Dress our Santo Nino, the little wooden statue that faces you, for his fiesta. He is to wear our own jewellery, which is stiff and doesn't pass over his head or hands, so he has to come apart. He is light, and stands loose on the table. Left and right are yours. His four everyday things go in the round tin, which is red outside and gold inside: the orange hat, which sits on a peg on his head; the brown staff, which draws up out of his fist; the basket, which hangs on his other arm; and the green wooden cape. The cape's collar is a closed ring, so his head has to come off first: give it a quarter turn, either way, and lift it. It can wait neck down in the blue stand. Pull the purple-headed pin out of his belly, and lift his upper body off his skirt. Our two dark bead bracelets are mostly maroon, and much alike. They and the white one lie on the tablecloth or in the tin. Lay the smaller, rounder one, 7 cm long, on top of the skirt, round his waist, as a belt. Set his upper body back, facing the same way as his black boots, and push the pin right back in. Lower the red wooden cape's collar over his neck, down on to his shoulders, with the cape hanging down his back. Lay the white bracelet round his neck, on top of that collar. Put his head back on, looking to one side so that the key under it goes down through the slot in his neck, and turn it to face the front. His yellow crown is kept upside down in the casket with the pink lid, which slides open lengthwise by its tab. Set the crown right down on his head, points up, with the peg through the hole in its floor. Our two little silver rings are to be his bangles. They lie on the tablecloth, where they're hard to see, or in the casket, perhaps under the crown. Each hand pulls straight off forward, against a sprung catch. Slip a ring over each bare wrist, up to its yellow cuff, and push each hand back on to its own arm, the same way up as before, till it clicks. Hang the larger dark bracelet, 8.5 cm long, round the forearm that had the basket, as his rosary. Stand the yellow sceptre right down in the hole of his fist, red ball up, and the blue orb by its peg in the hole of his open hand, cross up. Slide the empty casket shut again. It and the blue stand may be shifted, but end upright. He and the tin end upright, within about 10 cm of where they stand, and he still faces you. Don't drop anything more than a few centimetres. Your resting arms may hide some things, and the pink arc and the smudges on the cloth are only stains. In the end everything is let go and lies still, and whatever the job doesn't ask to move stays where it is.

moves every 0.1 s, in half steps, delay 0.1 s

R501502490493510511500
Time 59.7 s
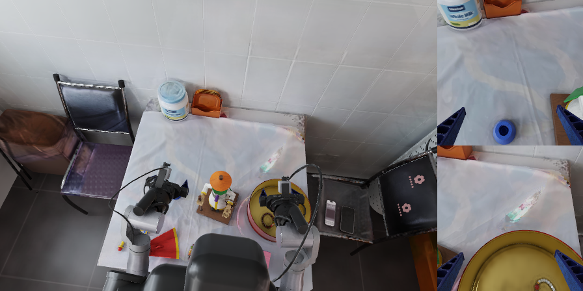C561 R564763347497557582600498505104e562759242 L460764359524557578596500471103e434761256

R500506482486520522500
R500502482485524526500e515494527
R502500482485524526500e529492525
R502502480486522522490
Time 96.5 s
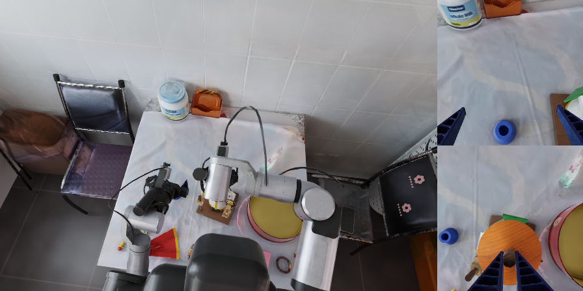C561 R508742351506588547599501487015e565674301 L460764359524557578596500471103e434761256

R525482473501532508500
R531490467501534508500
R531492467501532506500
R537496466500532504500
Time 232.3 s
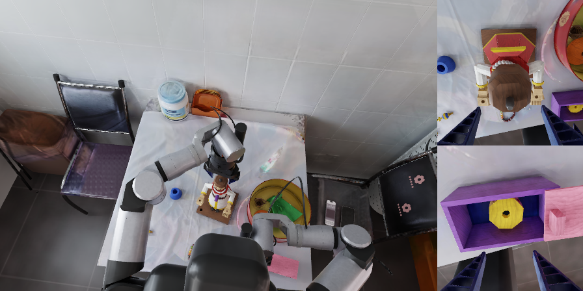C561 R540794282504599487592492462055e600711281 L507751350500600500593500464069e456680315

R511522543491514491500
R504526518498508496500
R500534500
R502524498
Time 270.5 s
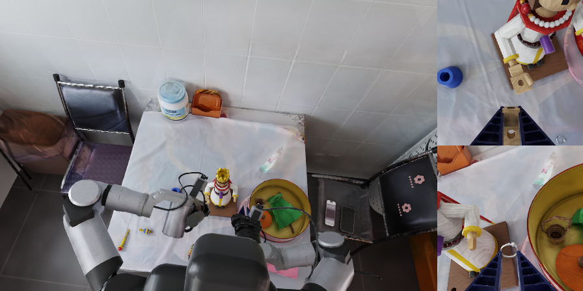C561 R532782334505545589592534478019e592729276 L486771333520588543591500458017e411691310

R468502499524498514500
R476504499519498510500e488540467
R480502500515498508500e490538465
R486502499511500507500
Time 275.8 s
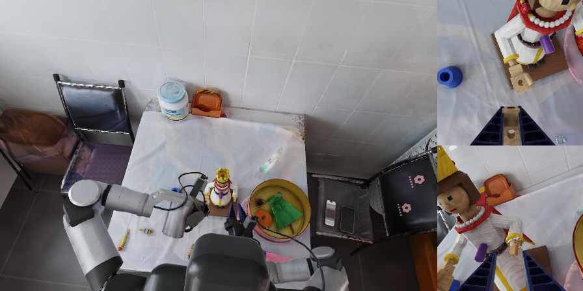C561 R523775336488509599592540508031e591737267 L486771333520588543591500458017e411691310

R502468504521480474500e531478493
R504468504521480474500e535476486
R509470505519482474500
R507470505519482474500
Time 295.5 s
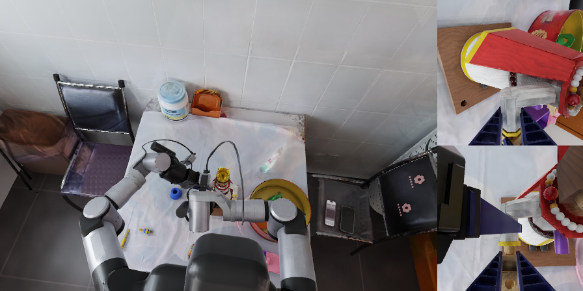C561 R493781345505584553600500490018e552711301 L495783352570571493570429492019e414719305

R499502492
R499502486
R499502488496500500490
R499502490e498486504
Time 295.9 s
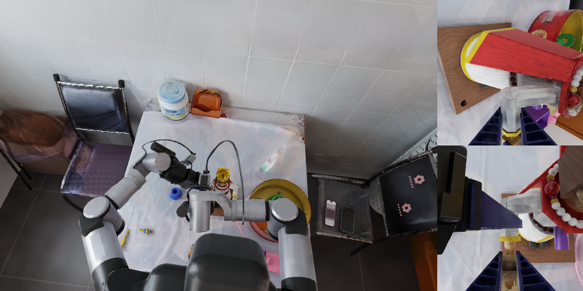C561 R493782344504586551600500491018e552710301 L495783352570571493570429492019e414719305

R499500488e498484504
R499500488
R499500488
R499500490
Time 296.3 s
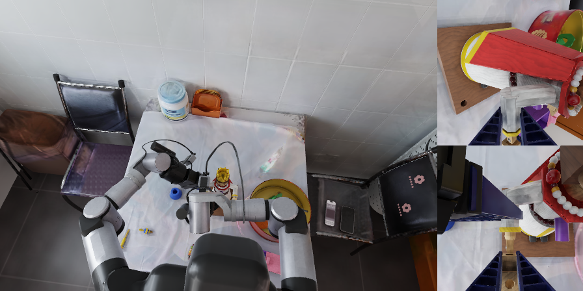C561 R492782341504586551600500491018e552709301 L495783352570571493570429492019e414719305

R499500494
hold
hold
hold
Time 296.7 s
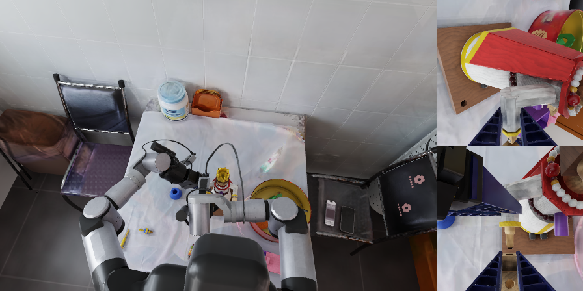C561 R492782340504586550600500491018e553709301 L495783352570571493570429492019e414719305

hold
R501500492 L500500498500500500517
R500500482 L500500498500500500517
R526492475500492500490 L486488501500500500513
R554482474498486500490 L474474503
R541488484498492500490 L482478502
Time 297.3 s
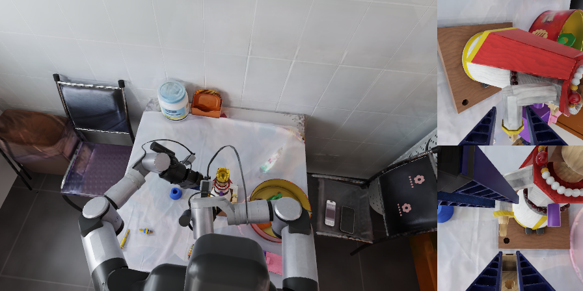C561 R498780336502586550600500496018e558708301 L493781352570571493571430492035e413718305

R535488484498490500490 L488482497500502500495
R550482483498486500490e568474493 L481478494500504500495
R553482486498488500490e567472489 L480478498
R551480485498486500490 L486482483508512501500
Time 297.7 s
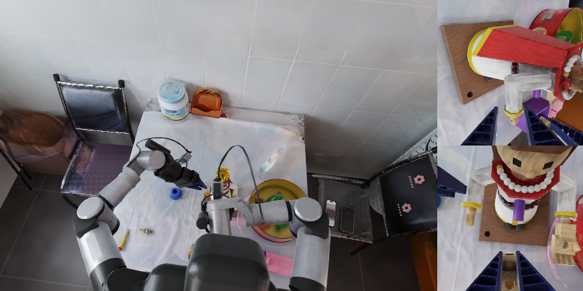C561 R507777333499587549600500503018e572704299 L489778352570571492571430491031e409716304

R558478482498486500490 L488486465514522503500
R553482484498488500490 L490490465514520503500
R550482483498486500490 L492492465514520503500
R558480482498486500490 L492494461517524504500
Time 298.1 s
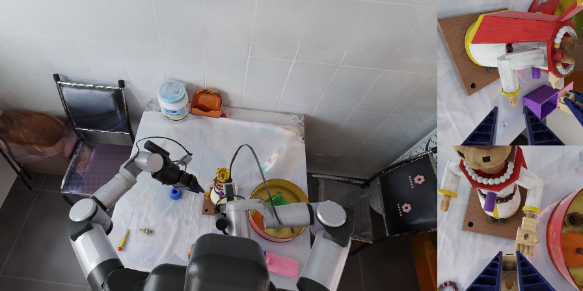C561 R519773330494588548599499514018e585700294 L488777345567574490569433473031e405714302

R553482484498488502490 L494496466513522505500
R523490492498494502490e532500477 L496496460515524504500
R504496498e507510493 L493498450521530504500
R496500498 L496500446523532504500e478502480
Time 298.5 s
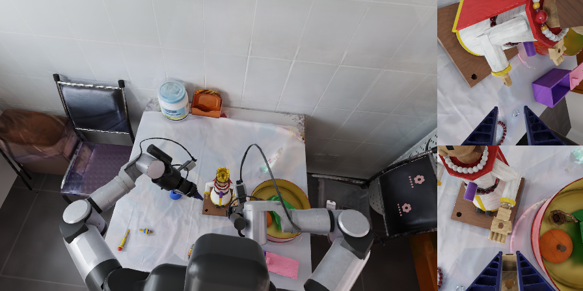C561 R526771328491588546598500519018e594697289 L487776337562577487564440453031e402713300

L498504446523532504500e480504482
L504502445522532500500
L504506447522530500500
L508512445524530499500
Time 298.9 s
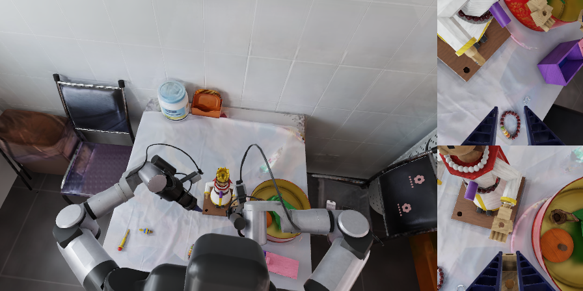C561 R526771328491588546598500519018e594698289 L487778326559580487552451430031e398713297

L512514444524530497500
L514522444524530497500
L514528446524530497500
L512534442522532498500
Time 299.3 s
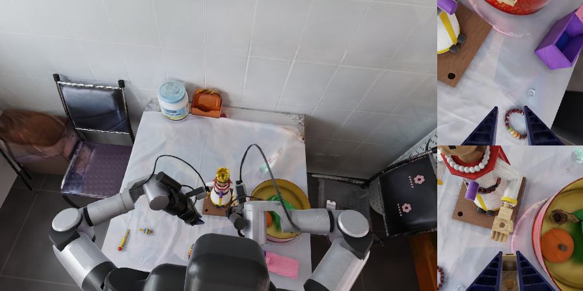C561 R526771328491588546598500519018e594698289 L490782315557581489533465413031e395715294

L508538443522530500500
L508542443522530500500
L510544443522532500500e500536478
L506544447520528500500e502536478
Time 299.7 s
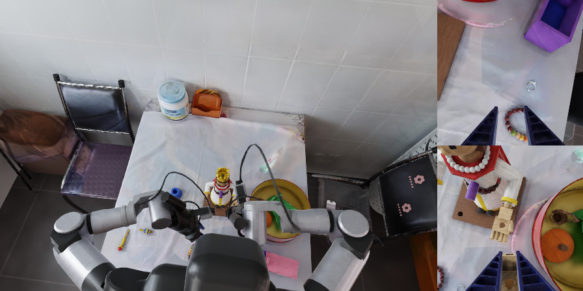C561 R526771328491588546598500519018e594698289 L492791305555583491512482402031e395719290

L503538451516524500500
L502530464514518501500
L502514480506510499500
L500510482504508500500
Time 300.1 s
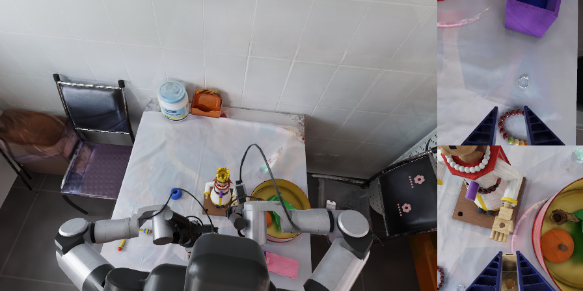C561 R526771328491588546598500519018e594698289 L493798297554584492499491400031e395724287

L500514484508508501500
L502516480506510501500
L502512484504508502500
L499510492506506501500
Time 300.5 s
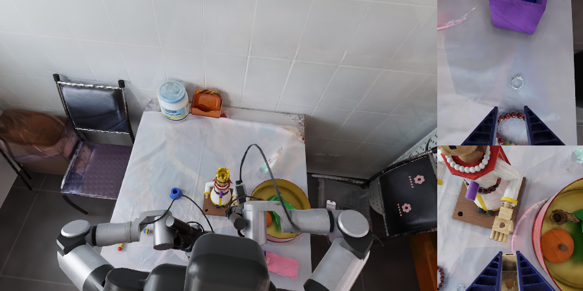C561 R526771328491588546598500519018e594698289 L493801295553584493493496400031e395726286

L499508490504504500500
L499508490504504500500
L499508490504506500500
L499506490504506502500
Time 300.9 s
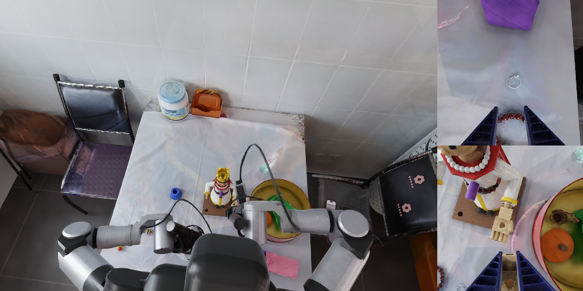C561 R526771328491588546598500519018e594698289 L493803293553585493489499401031e396727285

L500504496
hold
hold
hold
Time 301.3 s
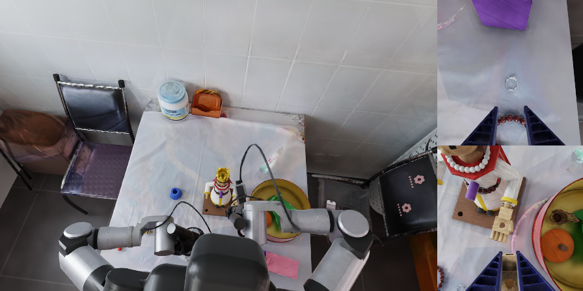C561 R526771328491588546598500519018e594698289 L494803292552585494487500401031e396728285

hold
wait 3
L512522499
L522540496
L521542492
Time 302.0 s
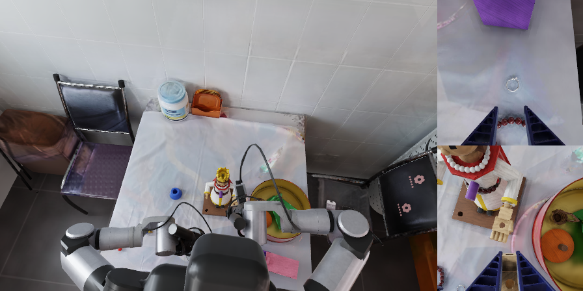C561 R526771328491588546598500519018e594698289 L496807292552585494488501401031e398730285

L510524497
L510518499
L512522499
L512522497
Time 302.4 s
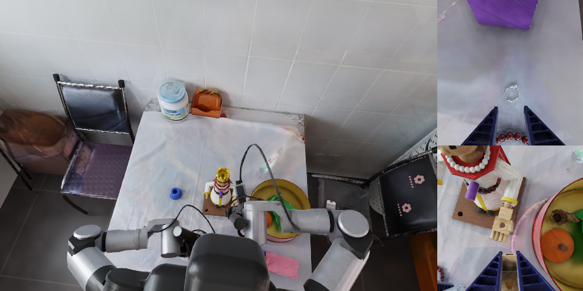C561 R526771328491588546598500519018e594698289 L498812291552585494488500401031e401734284

L508518497
L508514497
L508512497
L506510499
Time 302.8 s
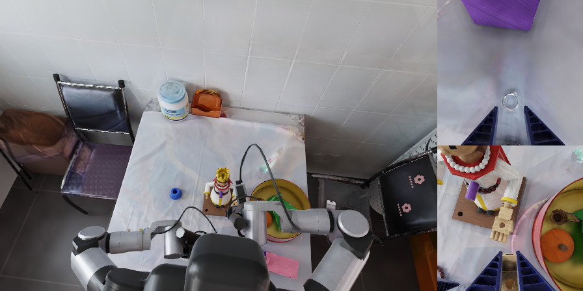C561 R526771328491588546598500519018e594698289 L500815291552585494488500401031e403736284

L506508499
L506508499
L506508497
L504508498
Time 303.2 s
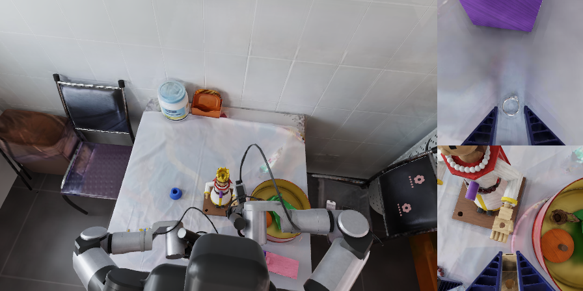C561 R526771328491588546598500519018e594698289 L501816291552585494488500401031e404737284

L502506500
hold
hold
hold
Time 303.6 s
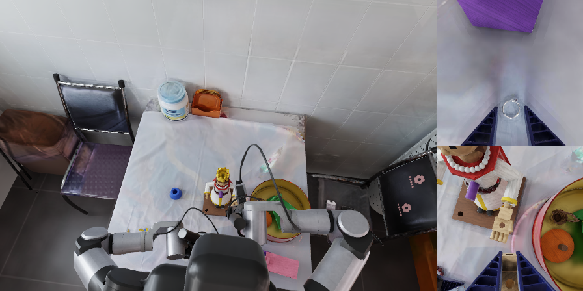C561 R526771328491588546598500519018e594698289 L501817291553585494488500401030e404738284

L500504498
L500506498
L498506498498500500495
L496506498498500500495
L496504500500500502494
L494504501500500502494
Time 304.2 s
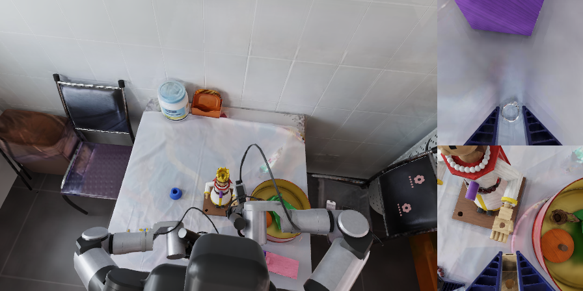C561 R526771328491588546598500519018e594698289 L502817291553584493488500401025e405738284

L494504501500500502494
L494504503500500502494
L494504501500500502494
L494506501500500502494
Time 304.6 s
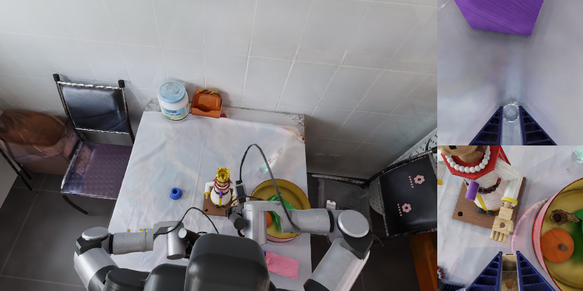C561 R526771328491588546598500519018e594698289 L502817291553584493488500401017e405738284

L494504501500500502494
L494504501500500502495
L494504501500500502495
L494504501500500502507
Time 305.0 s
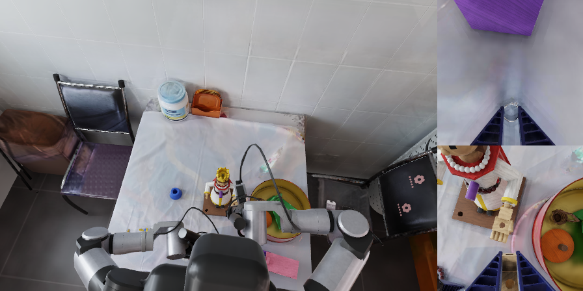C561 R526771328491588546598500519018e594698289 L502817291553584493488500401017e405738284

L494504501
L494504501
L496504500
L496504500
L496504500
L496504500
L496504500
L496504500
L496504500
L496504500
L496504500
L496504500
L494484503502500502500
L494464505504502502500
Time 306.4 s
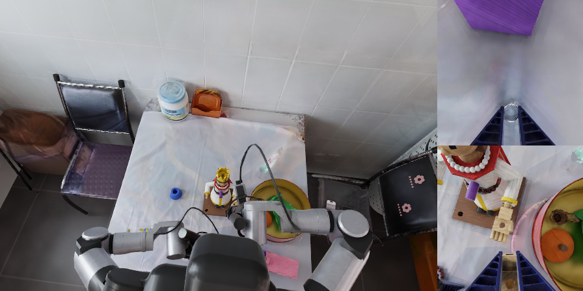C561 R526771328491588546598500519018e594698289 L501817290552585494488500401017e404737284

L500454520518506500500
L504456534530508501500
L502462534534510502500
L499466532534510502500
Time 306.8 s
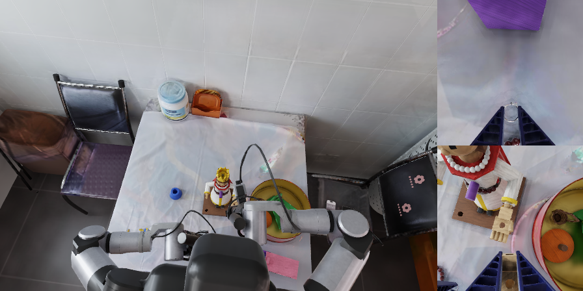C561 R526771328491588546598500519018e594698289 L499809297550587508482519403017e403736284

L499472530532510503500
L499474528532510503500
L499474528533510505500
L497476526533510505500
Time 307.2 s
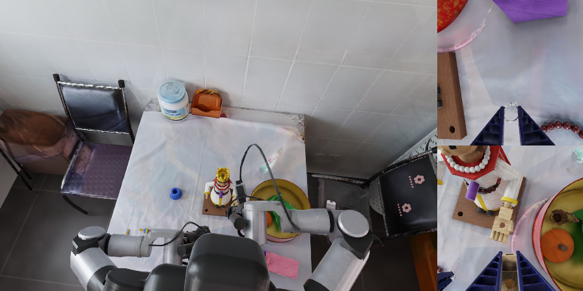C561 R526771328491588546598500519018e594698289 L498804305547584527475542413017e402736283

L499474528532510503500
L499476526530510503500
L497476530532510503500
L497476528533510505500e494510479
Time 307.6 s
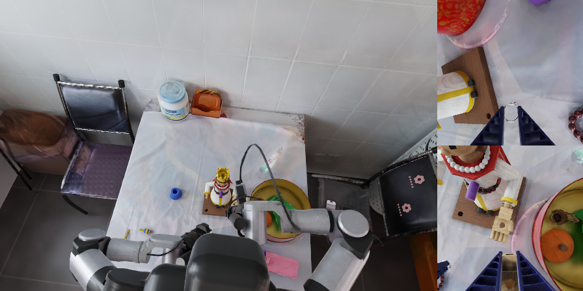C561 R526771328491588546598500519018e594698289 L497798313547576544468562428017e401737281

L497478526533510505500e494510479
L499476528532508503500
L497478528531510505500
L497480528531510505500
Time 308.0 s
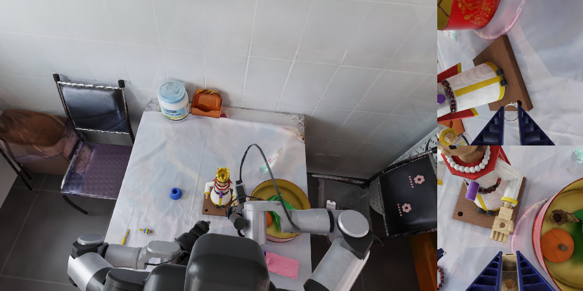C561 R526771328491588546598500519018e594698289 L496793320548565559461576448017e400738278

L497478530533510505500
L495480531533510505500
L495480531533510505500
L495480531533510505500
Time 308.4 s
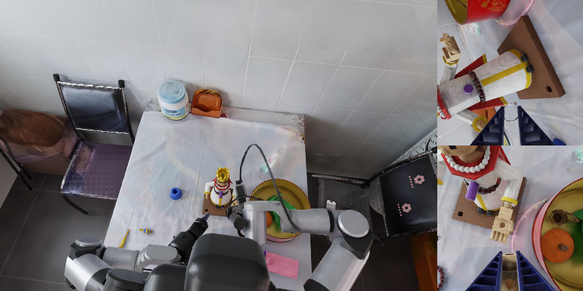C561 R526771328491588546598500519018e594698289 L495788328550550571455585472016e398737276

L495480531533510505500
L493480533533508505500
L497486526524506503500
L498494518514506503500
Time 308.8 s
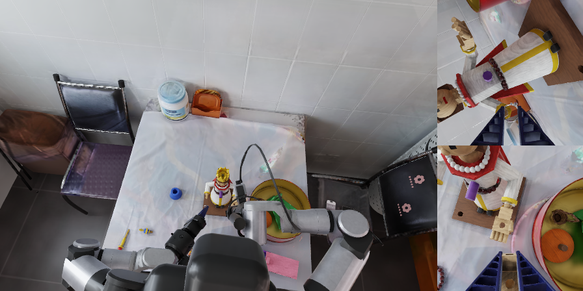C561 R526771328491588546598500519018e594698289 L493783334553534578452587495016e397737275

L499494512510504501500
L501492512510504501500
L503492510508504501500
L503494510508502501500
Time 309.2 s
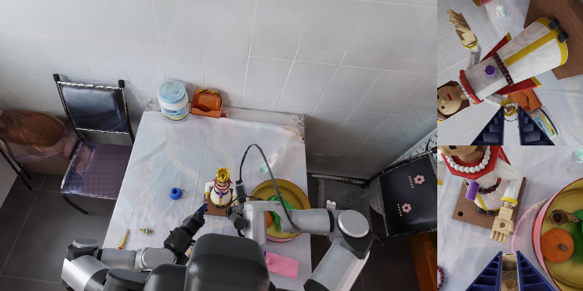C561 R526771328491588546598500519018e594698289 L493782337554529579450587502016e397737275

L503494512506502499500
L503496512504502500500
L505494508
L504496504
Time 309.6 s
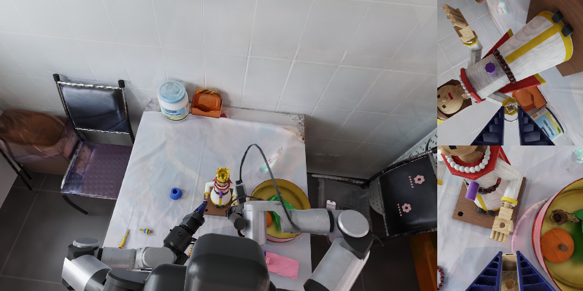C561 R526771328491588546598500519018e594698289 L493782339555527579450586506016e397737275

L504496502
L504496502
L504496500
L504498500
L504498500
L504498500
L504496500
L504496500
L504498500
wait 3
L504500504
L507502507498502500500
L505502512
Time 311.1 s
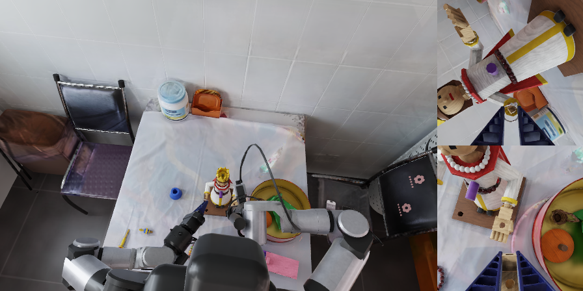C561 R526771328491588546598500519018e594698289 L494782339555527579450586506016e397736276

L503500512
L501500512
L501500512
L501500512
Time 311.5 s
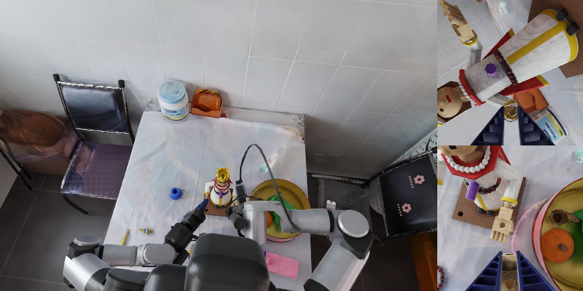C561 R526771328491588546598500519018e594698289 L494782342556527579450586506016e398736277

L501502512
L501500508
hold
hold
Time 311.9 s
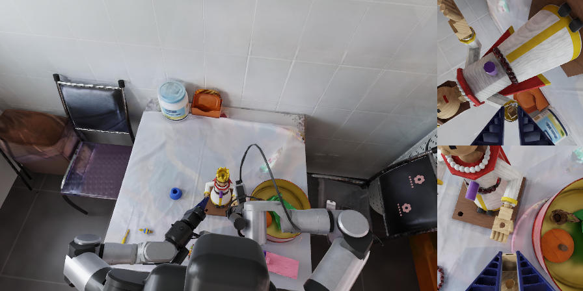C561 R526771328491588546598500519018e594698289 L494782343556527579449586506016e398736278

hold
L501502506
L501502510
L501500510
L501500510
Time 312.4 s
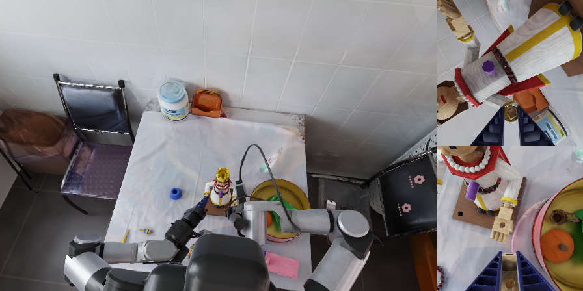C561 R526771328491588546598500519018e594698289 L494782344556527579450586506016e398736279

L501500512
L501502510
L500500504500500500514
L500500500500500500510
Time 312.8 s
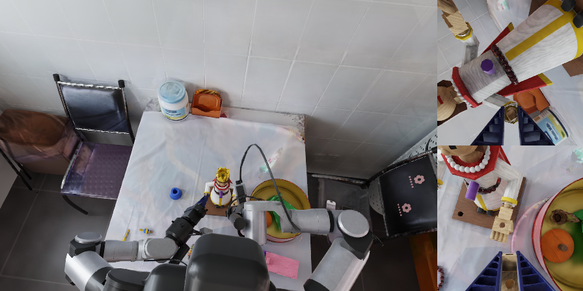C561 R526771328491588546598500519018e594698289 L494782346556527579449586506021e398736279

L500500500500500500505
hold
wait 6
L497500476
L493500452500502498500
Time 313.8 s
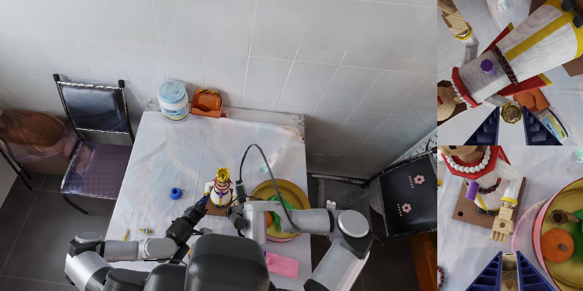C561 R526771328491588546598500519018e592698290 L494782345556527579450586506027e397734279

R473508507502506500490 L486502461494512499500
R445516514504512500490 L480498484492522499500
R441518514504512500490 L484490498496522498500
R445518516504514500490 L486490503494522497500
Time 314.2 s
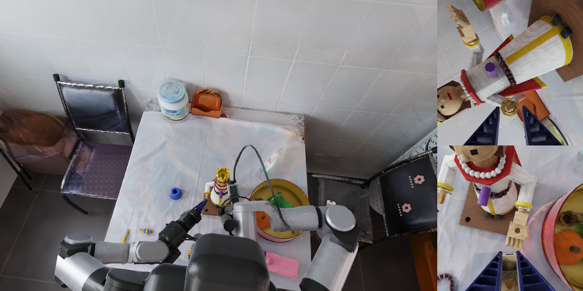C561 R517773330494587548599500512018e584702295 L491782339565529570452587508027e391728278

R442520518504514500490 L487492507491524495500
R445518516504512500490 L483494512496520496500
R448518518504514500490 L488498515493518495511
R442520518504514500490 L490498519491520491511
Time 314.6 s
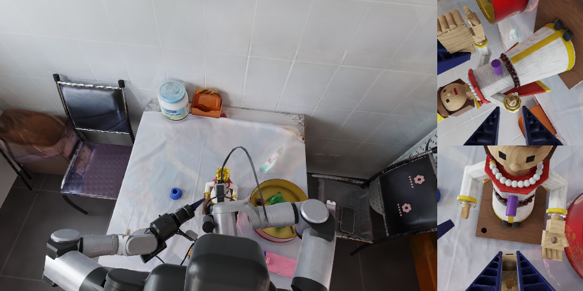C561 R505777333498586551600501502018e569707299 L490780340578529556459591509031e388720280

R446518518504512500490 L488498523493518493506
R458514519504512498490 L490504523491518493500
R466512520502510498490 L492504523491518493500
R472510517502508500490 L492502523495514494500
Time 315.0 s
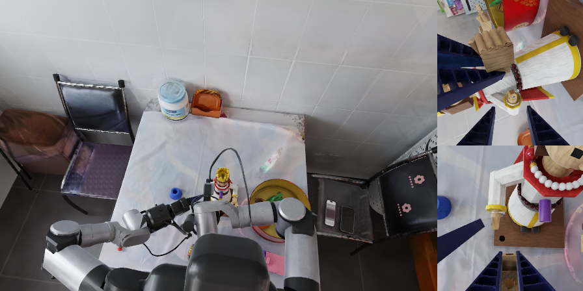C561 R494781336503585552600500494018e557709301 L489780344587527542468594507037e389715286

R483506512 L494502515498510496500
R493502513e488482505 L495502513495514492500
R500500516e495478507 L494500515493518491500
R504500518 L490502517493518495500
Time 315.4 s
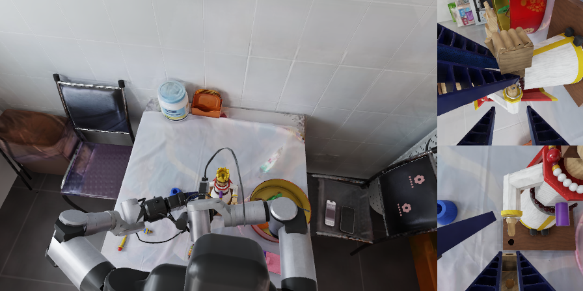C561 R491781338503585553600501493018e552709302 L488779348592523532474597505037e393712292

R505502512 L493504509496512498500
R503500506 L495502507498510498500
L494502505495514494500
L493502511495514494500
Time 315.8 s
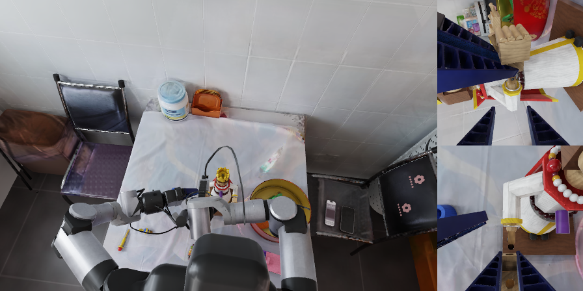C561 R492782340504585553600500492018e552708302 L487779349595520522478598503037e398712297

L491502511496514496500
Re498484504 L493502507498512498500
Re498486504 L494502505e504512498
R504498504 Le495508492
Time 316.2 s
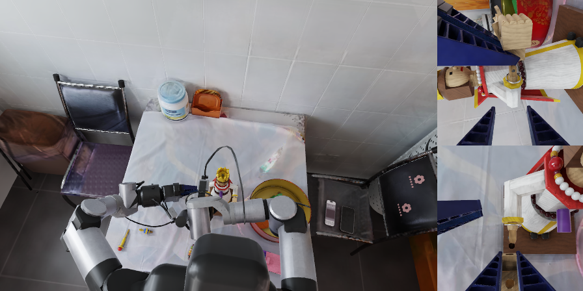C561 R491782339504585553600500492018e552707302 L486779350597519514480598503037e402714300

R504500502
L498504498
L498504498
hold
hold
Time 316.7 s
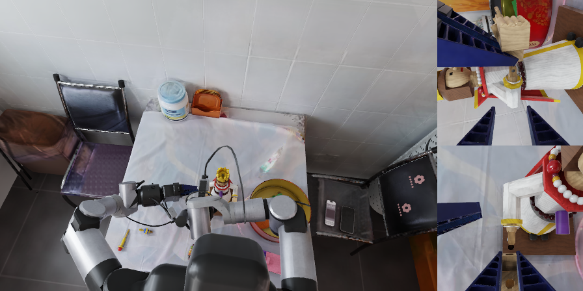C561 R492781340504585553600500492018e552706302 L486779351597519515481598503037e402715299

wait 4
L516504500
L530508501500498498500
L524504499
L518504500
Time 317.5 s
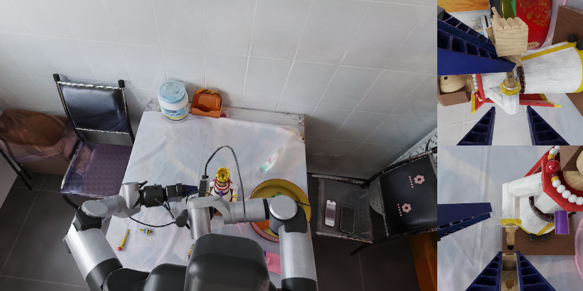C561 R492782340504585553600500492018e552706302 L489780350597518515481598503037e403716300

L521504504
L523504504
L513502505
L511500505
